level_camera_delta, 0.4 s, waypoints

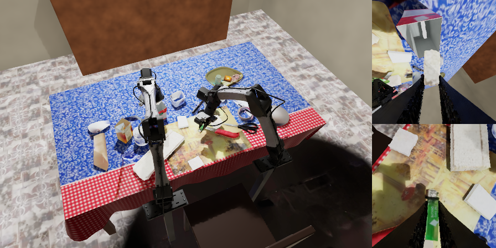R 96 1167 840, -35 85 -40, -79 -4 61, 21. L -141 1047 963, 25 85 45, -45 -31 84, 28. Camera 1233, 0 80 60, 100 0 0

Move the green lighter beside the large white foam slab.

R498504497498502499495 L500500500500500500496
